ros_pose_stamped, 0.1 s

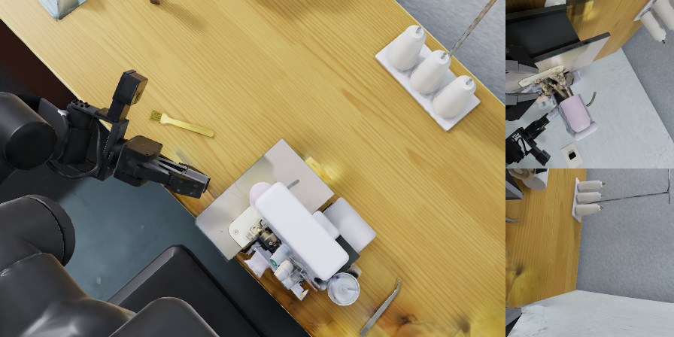R 252 -226 169, 95 15 -28, 16 -99 2, 107. L 219 210 136, 42 -90 -4, -42 -23 88, 23. Camera 165 18 1053, 15 16 -98, 74 -67 0
right_pose: {position: {x: 0.2515, y: -0.2260, z: 0.1691}, orientation: {x: -0.797, y: -0.070, z: -0.599, w: 0.043}}
right_gripper: {position: 0.1066}
left_pose: {position: {x: 0.2193, y: 0.2096, z: 0.1365}, orientation: {x: 0.720, y: -0.023, z: 0.315, w: 0.618}}
left_gripper: {position: 0.0233}

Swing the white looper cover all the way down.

left_pose: {position: {x: 0.2122, y: 0.2045, z: 0.1448}, orientation: {x: 0.723, y: -0.093, z: 0.346, w: 0.590}}
left_gripper: {position: 0.0225}
